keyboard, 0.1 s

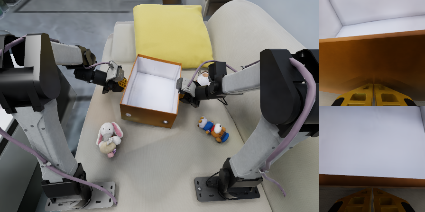R 94 508 415, -75 58 31, 17 -29 94, 0. L -134 475 442, 85 51 10, -3 23 -97, 0. Camera 559, 1 82 58, 100 -1 0

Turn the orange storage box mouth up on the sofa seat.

R> d10 r6 s3 L> a9 r4 s2 k1
